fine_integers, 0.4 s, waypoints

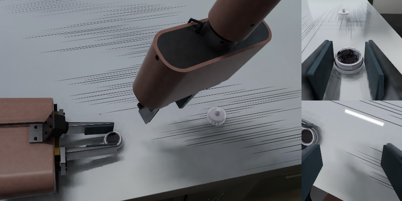R 445 -19 70, 17 28 -95, 36 -91 -20, 54. L 435 70 25, -1 -98 -21, -100 0 1, 28. Camera 209 49 433, 56 -12 -82, -20 -98 0
44530,-1945,7045,-28317,-5009,-3171,5379,43465,6964,2531,13663,-13614,10884,2837

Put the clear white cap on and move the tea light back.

45132,-6896,6975,-26240,-9997,-6703,5428,43503,6981,2514,13655,-13621,10903,2569
